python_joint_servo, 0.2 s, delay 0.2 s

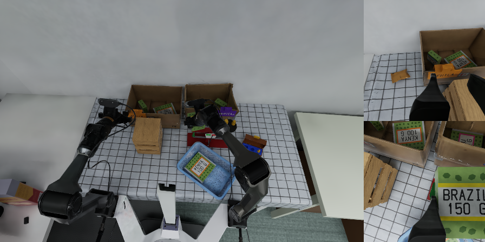R joints 35 98 -88 -7 59 16, 370 -87 213, 41 14 -90, 34 -94 0, 66. L joints -4 66 -51 -2 22 1, 361 267 267, 82 -7 -57, -9 -100 0, 48. Camera -155 -40 1026, 54 3 -84, 7 -100 2
right.servo_j([0.612, 1.703, -1.536, -0.127, 1.031, 0.272])
right.gripper.move(0.066)
left.servo_j([-0.063, 1.154, -0.893, -0.031, 0.388, 0.026])
left.gripper.move(0.048)

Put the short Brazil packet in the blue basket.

right.servo_j([0.615, 1.679, -1.585, -0.122, 1.104, 0.265])
right.gripper.move(0.024)
